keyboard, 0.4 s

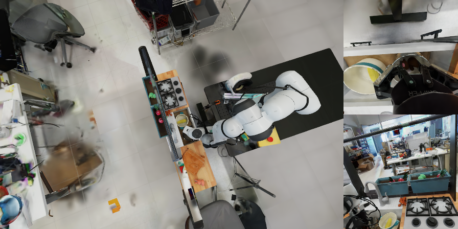R 179 1310 26, 0 100 2, 27 2 -96, 51. Camera 1360, 0 99 16, 100 0 0

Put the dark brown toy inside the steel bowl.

> f1 x39
